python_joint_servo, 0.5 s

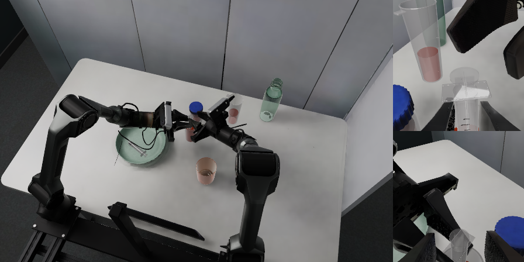R joints 14 114 -54 -65 -52 38, 401 -45 163, 44 84 -31, 87 -48 -8, 37. L joints -21 127 -61 56 -56 -26, 407 -15 115, 38 -88 -29, -92 -40 1, 16. Camera -209 -231 1119, 50 15 -85, 29 -96 0
right.servo_j([0.237, 1.991, -0.941, -1.132, -0.913, 0.658])
right.gripper.move(0.037)
left.servo_j([-0.368, 2.216, -1.072, 0.978, -0.977, -0.455])
left.gripper.move(0.016)

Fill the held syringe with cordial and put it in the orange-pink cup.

right.servo_j([0.285, 2.044, -0.995, -1.076, -0.877, 0.636])
left.gripper.move(0.000)
